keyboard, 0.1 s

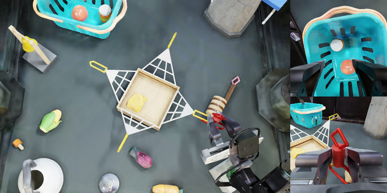R 187 710 155, -32 23 92, 94 1 33, 18. L -166 693 545, 27 96 -2, -43 10 -90, 52. Camera 848, 0 96 29, 100 0 0

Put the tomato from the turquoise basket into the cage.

R> x18 L> a4 f1 e4 j1
